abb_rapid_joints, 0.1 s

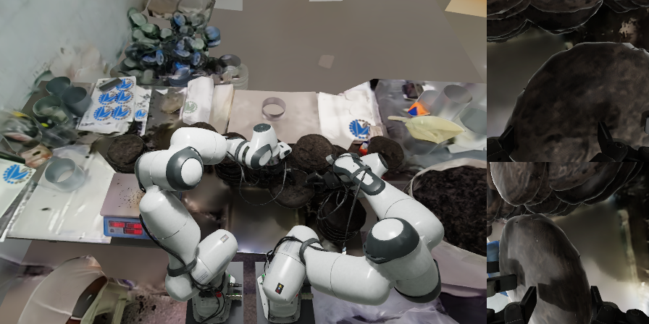R joints -122 41 80 -140 -8 126 -14, 377 -292 283, 9 61 -79, -26 -75 -61, 65. L joints 44 34 -72 -134 17 140 -26, 405 -166 272, -21 -30 -93, -21 -92 34, 90. Camera -189 16 1408, 53 -1 -85, -1 -100 0
T_ROB_R: MoveAbsJ [-121.8,40.5,80.4,-140.4,-8.4,125.9,-13.7], vmax, fine, tool0;
T_ROB_R: g_MoveTo 65.1;
T_ROB_L: MoveAbsJ [43.8,33.5,-71.7,-134.2,17.0,140.2,-25.6], vmax, fine, tool0;
T_ROB_L: g_MoveTo 89.6;

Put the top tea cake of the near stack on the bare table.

T_ROB_R: MoveAbsJ [-121.1,40.5,84.8,-146.2,-5.5,129.2,-10.4], vmax, fine, tool0;
T_ROB_R: g_MoveTo 64.5;
T_ROB_L: MoveAbsJ [51.2,33.1,-78.3,-139.8,14.4,144.8,-25.6], vmax, fine, tool0;
